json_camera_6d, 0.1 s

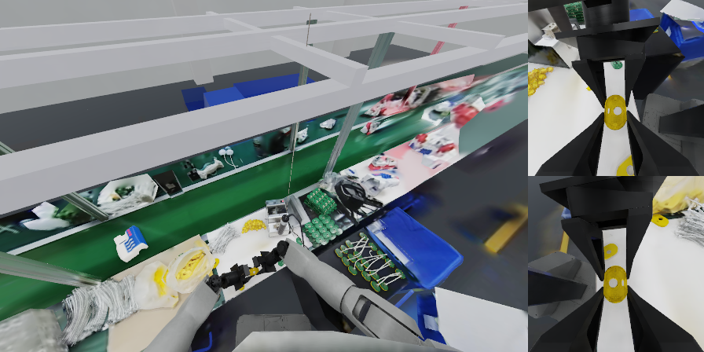R -35 485 861, -66 68 32, -36 -66 66, 34. L -66 490 849, 74 13 66, 36 75 -56, 34. Base. Camera 1028, 0 -65 -76
{"right": {"position": [-0.035, 0.485, 0.861], "rotation": [-0.660, -0.321, -0.679, -0.357, -0.661, 0.660], "gripper": 0.034}, "left": {"position": [-0.066, 0.490, 0.849], "rotation": [0.566, -0.649, -0.508, 0.357, 0.749, -0.558], "gripper": 0.034}, "base": [0.000, 0.000, 0.000]}

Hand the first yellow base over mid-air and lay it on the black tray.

{"right": {"position": [-0.035, 0.485, 0.861], "rotation": [-0.660, -0.321, -0.679, -0.357, -0.662, 0.660], "gripper": 0.031}, "left": {"position": [-0.066, 0.490, 0.849], "rotation": [0.566, -0.649, -0.508, 0.359, 0.749, -0.557], "gripper": 0.031}, "base": [0.000, 0.000, 0.000]}
